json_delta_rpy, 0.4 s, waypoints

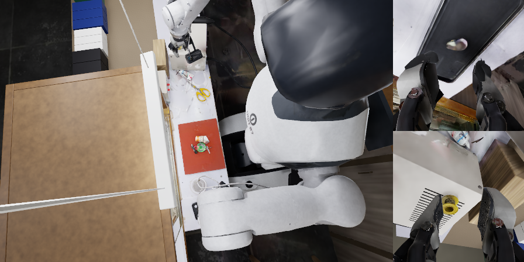R 295 -462 210, 3 -5 -100, 93 36 1, 42. L 270 267 62, 1 0 -100, -65 76 0, 36. Camera 318 149 1094, -4 -24 -97, -99 16 0

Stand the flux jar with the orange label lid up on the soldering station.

{"right": {"position": {"x": -16.1, "y": 159.1, "z": -37.0}, "rotation": {"roll": -5.9, "pitch": -2.3, "yaw": 21.7}}, "left": {"position": {"x": 0.0, "y": 0.1, "z": 0.1}, "rotation": {"roll": 0.1, "pitch": 0.0, "yaw": 0.0}}}
